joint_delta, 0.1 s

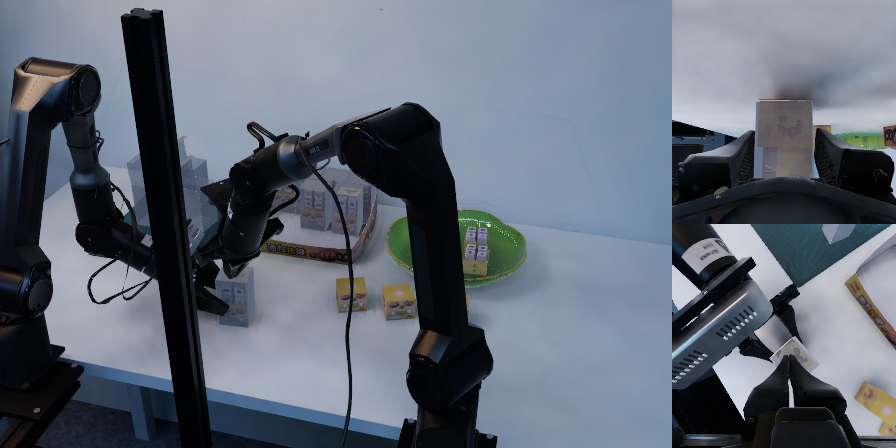R joints 60 104 -67 -9 31 12, 216 70 100, 23 34 -91, 82 -57 -1, 0. L joints -4 117 -26 81 -61 -4, 219 87 39, 8 -86 -50, 99 10 -2, 47. Camera -732 -358 803, 82 23 -52, 26 -96 0

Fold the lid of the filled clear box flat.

R500509500506505497500 L500498499506496498525
